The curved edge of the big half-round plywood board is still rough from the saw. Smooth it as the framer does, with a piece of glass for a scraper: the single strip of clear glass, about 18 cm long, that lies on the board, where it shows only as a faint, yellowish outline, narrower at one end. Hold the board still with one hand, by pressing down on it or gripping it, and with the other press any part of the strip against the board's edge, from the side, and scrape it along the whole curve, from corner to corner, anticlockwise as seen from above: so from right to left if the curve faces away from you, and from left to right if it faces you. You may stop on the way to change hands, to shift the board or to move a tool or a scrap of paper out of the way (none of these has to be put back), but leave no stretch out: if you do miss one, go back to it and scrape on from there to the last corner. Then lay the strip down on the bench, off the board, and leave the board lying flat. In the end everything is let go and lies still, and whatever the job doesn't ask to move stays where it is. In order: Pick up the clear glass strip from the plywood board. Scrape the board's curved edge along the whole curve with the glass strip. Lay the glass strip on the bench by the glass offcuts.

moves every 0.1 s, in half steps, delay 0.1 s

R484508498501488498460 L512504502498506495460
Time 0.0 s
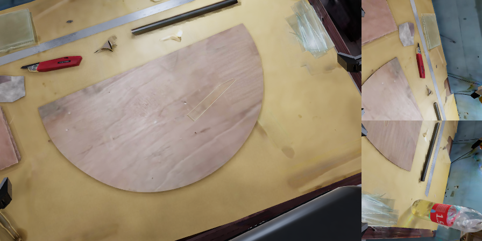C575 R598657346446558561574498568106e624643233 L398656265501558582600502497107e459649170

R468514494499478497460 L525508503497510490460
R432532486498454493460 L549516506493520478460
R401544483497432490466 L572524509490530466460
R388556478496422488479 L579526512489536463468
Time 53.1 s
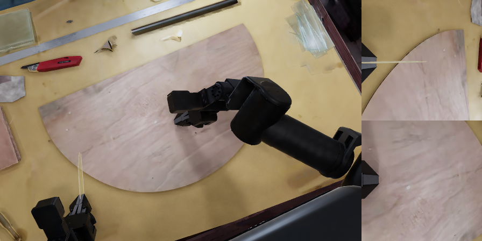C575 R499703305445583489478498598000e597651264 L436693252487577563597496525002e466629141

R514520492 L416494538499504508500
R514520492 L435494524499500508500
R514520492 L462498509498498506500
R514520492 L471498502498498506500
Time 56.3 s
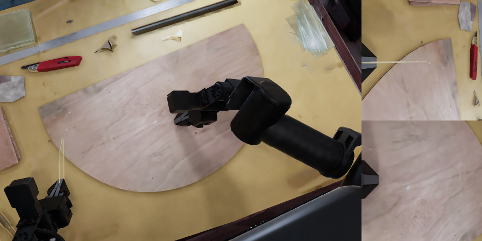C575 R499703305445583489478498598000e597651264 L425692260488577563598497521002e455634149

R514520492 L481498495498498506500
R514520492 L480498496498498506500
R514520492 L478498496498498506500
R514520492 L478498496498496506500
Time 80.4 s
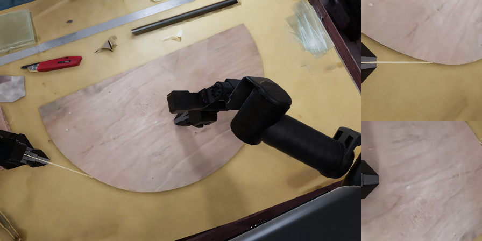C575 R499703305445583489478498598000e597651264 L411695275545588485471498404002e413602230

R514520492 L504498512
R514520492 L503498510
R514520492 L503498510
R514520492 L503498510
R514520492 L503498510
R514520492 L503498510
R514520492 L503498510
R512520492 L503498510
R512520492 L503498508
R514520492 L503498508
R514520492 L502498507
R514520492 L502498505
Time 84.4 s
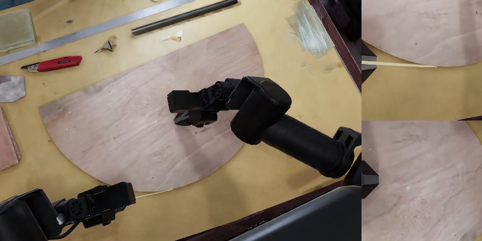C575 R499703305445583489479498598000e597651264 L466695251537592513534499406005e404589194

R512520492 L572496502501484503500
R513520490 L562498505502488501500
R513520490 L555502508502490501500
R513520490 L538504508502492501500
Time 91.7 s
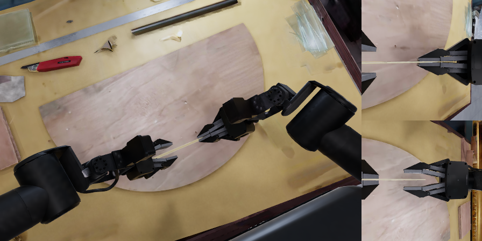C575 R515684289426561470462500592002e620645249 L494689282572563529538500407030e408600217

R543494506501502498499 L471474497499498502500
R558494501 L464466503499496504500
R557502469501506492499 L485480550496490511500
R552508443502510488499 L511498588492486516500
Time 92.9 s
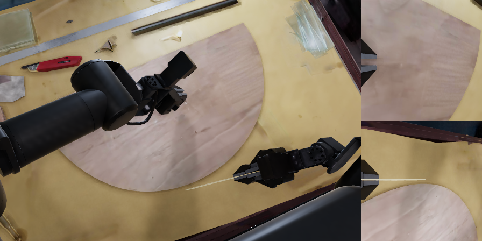C575 R537686265434573483475500597002e640627225 L501696324543585532560500420007e431600254

L500522500
L503508499
hold
hold
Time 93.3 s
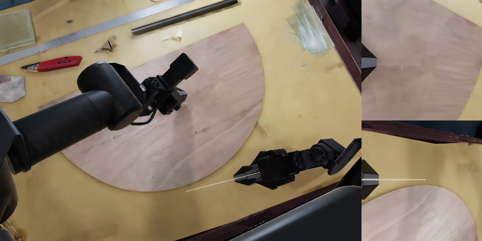C575 R537686265434573482474500597002e640626225 L501700324542585532561500421000e433604254

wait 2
Le495526485
Le492552471
L503500497e496564462
L506500496e502566462
L505500498e508566462
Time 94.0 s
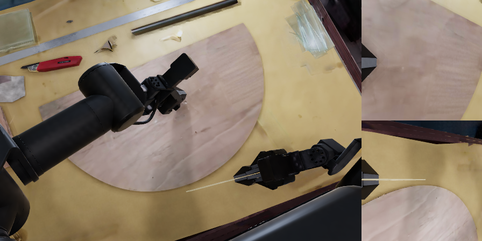C575 R537686265434573482474500597002e640626225 L501700324541586532560502420000e433612249

L505500498e515564463
L505498498e518564464
L506498496e525562465
L510498497e531560465
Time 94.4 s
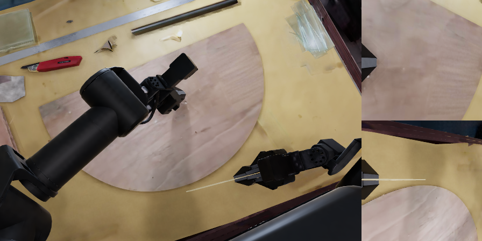C575 R537686265434573482474500597002e640626225 L500700325540586532560501420000e435625242

L508500497e536558467
L508500497e541554467
L506500496e545552468
L508500497e548548469
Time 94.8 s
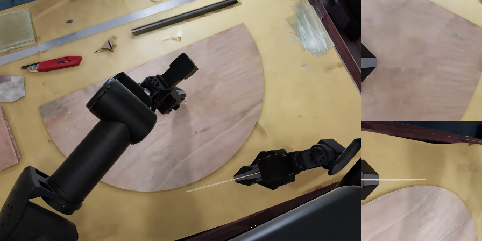C575 R537686265434573482474500597002e640626225 L500700325541585532560501420000e443636236

L506500496e552546471
L506500496e545534477
L506502496
L503502497
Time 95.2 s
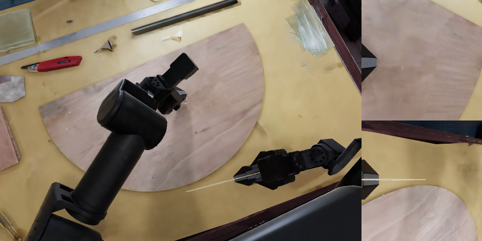C575 R537686265434573482474500597002e640626225 L501700324541585532561501420000e451644231

hold
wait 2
R499506502500500500504 L500502500
R501510503 L500506500
R500516504 L501514498
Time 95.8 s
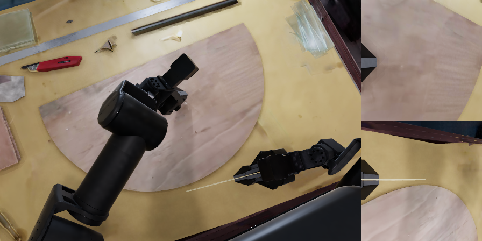C575 R537686265434573483474500597002e640626225 L501701324542585532561500421000e452645230

R500520506 L500518496
R497522507 L498518493
R498520506 L497516492
R496516505 L495514492
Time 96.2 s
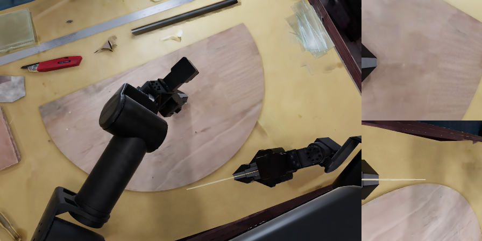C575 R538690266434573483474500597002e639628226 L502703323542585532560500420000e452645229

R496514505 L494516489e488496498
R495510507 L492518486e486496497
R496506509 L491522484
R495504513 L491522484
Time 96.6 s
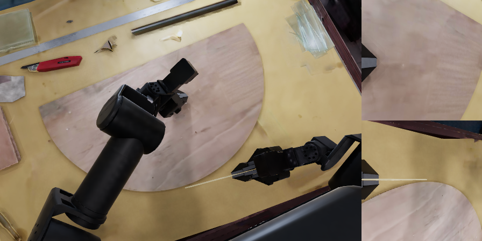C575 R537692268434573483474500597002e638629227 L502703324543584534560501420000e451645229

R494504515 L491522484495500502500
R496502511 L491522484495500502500
R496502509 L491522484495498502500
R497502507 L491522484493498502500
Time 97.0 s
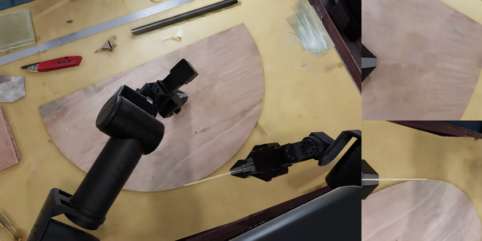C575 R536692269434573482474500596002e637630228 L502703324543583534560502420000e451645228

R498500506 L491522484493498502500
R499500504 L491522484493498502500
R499500504 L491522484494498504500
R499500504 L491522484494498504500
R499500504 L491522484493498502500
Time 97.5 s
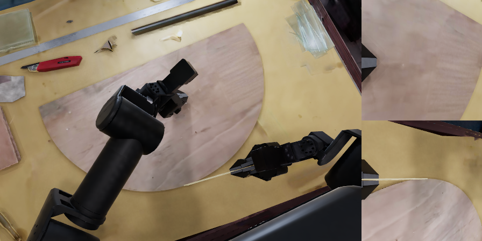C575 R536693270434573482474501596002e637631228 L502703324543583534560502420000e451645228

L491522484493498502500
L491522484493498502500
L491522484495498502500
L491522484495498502500
L491522484493498502500
L491522484493500502500
L491522484492500503500
L491522484494498504500
L491522484495498502500
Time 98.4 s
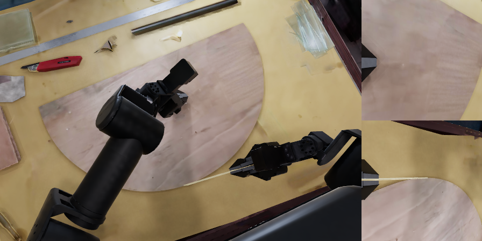C575 R536693270434573482474500597002e637631228 L502703324543584534560502420000e450645229

L491522484495498502500
L491522484493498502500
L491522484493498502500
L491522484495498502500
R509500505 L491522484495498502500
R515500512499498497500 L491522484493498502500
R529500520500496496500 L491522484493498502500
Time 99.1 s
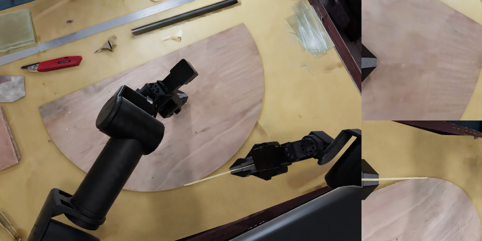C575 R536692270434573482474501597003e637630229 L502703324543583534560502420000e451645228

R540498529502494494500 L491522484493498502500
R552498537503492493500 L491522484494498504500
R557500541504490491500 L491522484494498504500
R559500547504490491500 L491522484493498502500
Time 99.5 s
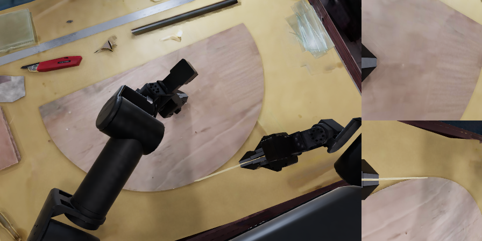C575 R544692276437575479469501595003e640628233 L502703324543583534560502420000e451645228

R558498550504490491500 L491522484493500502500
R556498554504490491500 L491522484493500502500
R554498555504490491500 L491522484495498502500
R551496556505492491500 L491522484494498504500
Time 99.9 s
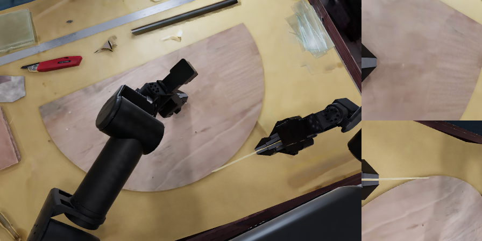C575 R554691285443579475461501592003e644624239 L502703324543583534560501420000e451645228

R550496558505492491500 L491522484494498504500
R548496559503490493500 L491522484493498502500
R544496562503490493500 L491522484493498502500
R542496564505492491500 L491522484493498502500
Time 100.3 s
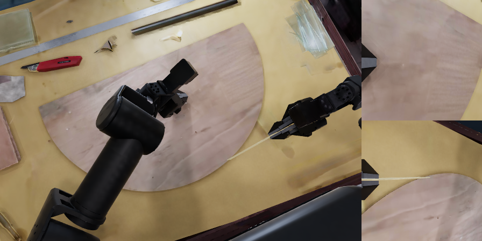C575 R563690295449582473455501589003e645622247 L502703324543583534560502420000e451645228

R541496565505490491500 L491522484493498502500
R537496566505490493500 L491522484493498502500
R535496565503492493500 L491522484495500502500
R532494566503490493500 L491522484495500502500
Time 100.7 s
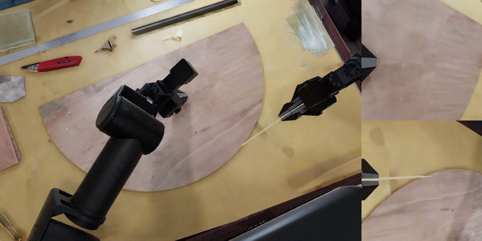C575 R570689308455585473448500586003e644620256 L502703324543583534560502420000e451645228

R530494567505490493500 L491522484492498503500
R527494568505492493500 L491522484492498503500
R524494570505490493500 L493522484493498502500
R521494573505490493500 L491522484495498502500
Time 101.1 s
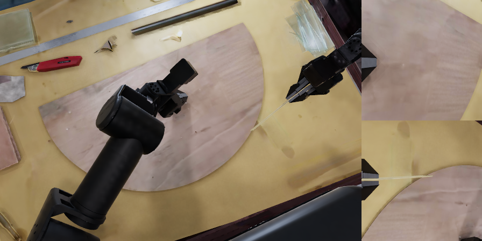C575 R576688321460587472442500582003e641620266 L502703324543584534560502420000e451645229

R518494574505492493500 L491522484495498502500
R513494572504492495500 L494522483495500502500
R511494571504490495500 L494522483493500502500
R505494571504490495500 L492522482493498502500
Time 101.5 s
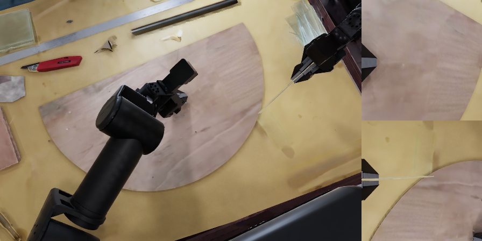C575 R580688335467590472436500577003e635622276 L502703324543583534560502420000e451645228

R501492574504490495500e456490564 L491522484493498502500
R498492566504492495500e460484559 L494522483493498502500
R499492558504494495504 L494522483495498502500
R496496537 L494522483495498502500
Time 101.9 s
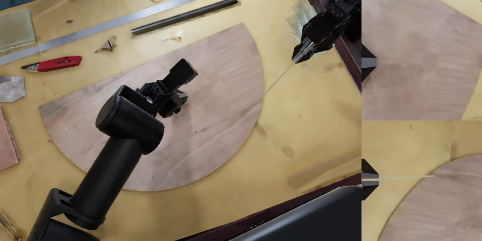C575 R581687349472592473431500573004e626621287 L502703324543583534560502420000e450645228

R495498524500496500500 L494522483493500502500
R498500512 L494522483493500502500
Re502490507 L493522484492498503500
Re508490501 L494522483492498503500
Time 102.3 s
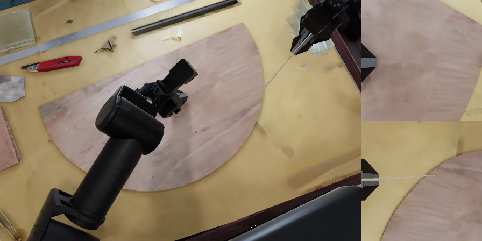C575 R580686354473593474430500571004e621621292 L502703324543583534560502420000e450645228

R500500496 L494522483495500502500
R500500496 L494522483
R500500496 L492522482495500502500
R500502496 L492522482493498502500
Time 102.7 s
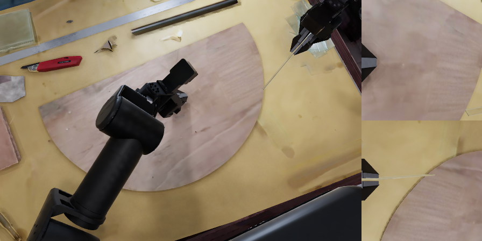C575 R580686354473593474430500571004e622619292 L502703324543583534560502420000e451645228

R500502496 L494522483493498502500
R500502496 L494522483493498502500
R500502496 L492522482493498502500
R500500496 L494522483493498502500
R500500496 L494522483493498502500
R500502496 L494522483493498502500
R501502496 L492522482493498502500
R501502496 L492522482493498502500
R500502496 L494522483493498502500
R500502496 L494522483493498502500
R500502496 L494522483493498502500
R506500496 L492522482493498502500
R510498495 L492522482493498502500
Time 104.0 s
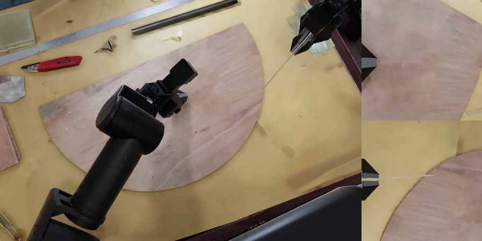C575 R580686354473593474430500571004e622619292 L502703324543583534560502420000e451645228

R519482495500502500500 L494522483493498502500
R528468494 L494522483493498502500
R521462480499520502504e564462469 L492522482493498502500
R509464465497536503500e584450451 L494522483493498502500
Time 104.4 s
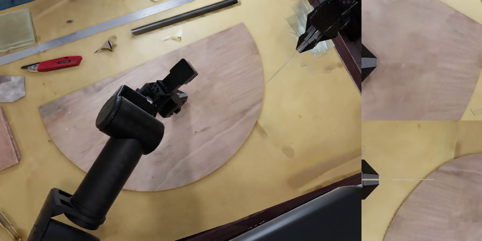C575 R582681353470592476433498574002e627616289 L502703324543583534560502420000e451645228

R501484438494552504500 L494522483493498502500
R484500425496568511500 L494522483493498502500
R484510414492572510500 L494522483493498502500
R495510419491556507500 L494522483493498502500
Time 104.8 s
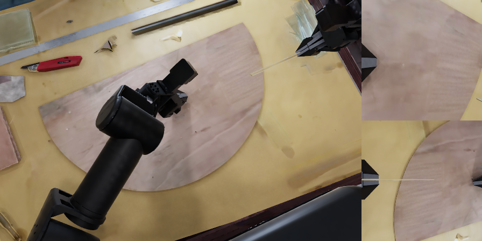C575 R579676345452588493474493596002e644601279 L502703324543584534560502420000e451645228

R495514436493538502500 L494522483495500502500
R491516436491548501500 L494522483495500502500
R481514422490566509500 L492522482493498502500
R488512416493572508500 L492522482493498502500
